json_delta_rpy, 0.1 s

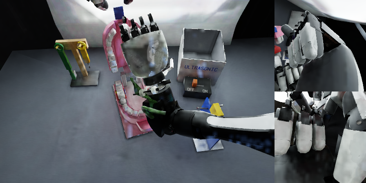R 560 75 209, 70 70 -14, -17 -3 -99, 10, tips 39 90 67, 40 55 73, 25 72 4, 39 72 -9, 54 69 -26. L 641 103 259, -1 0 -100, 27 -96 -1, 42, tips 30 -103 70, 31 -37 72, 17 -69 6, 32 -69 -7, 46 -70 -20. Camera 180 42 485, 59 3 -81, -1 -100 -5

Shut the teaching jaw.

{"right": {"position": {"x": 0.0, "y": 0.5, "z": -0.4}, "grip": 0.00}, "left": {"grip": 0.41}}
